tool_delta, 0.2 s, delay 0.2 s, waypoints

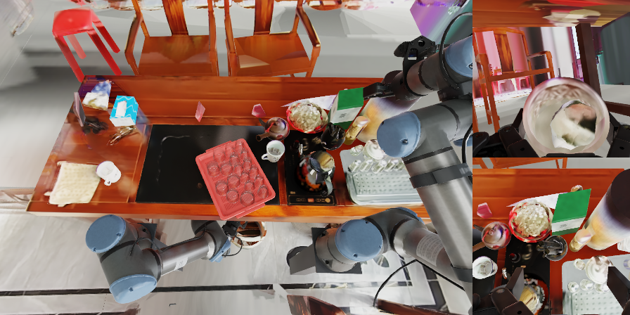R 419 570 510, 1 87 49, 100 0 -1, 87. L 6 1398 430, 48 -19 86, 88 15 -46, 78. Camera 1745, -2 88 48, 100 2 0

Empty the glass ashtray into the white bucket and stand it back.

L502500500501501565459
